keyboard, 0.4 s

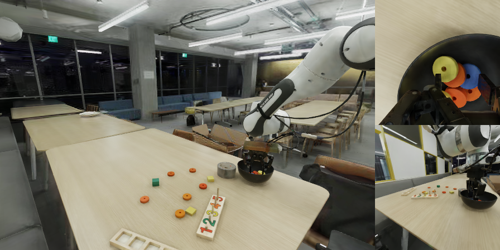R 332 434 802, 2 100 -1, -92 3 38, 49. Camera 482, 0 24 97, 100 1 0

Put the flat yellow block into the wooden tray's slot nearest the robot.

> x1
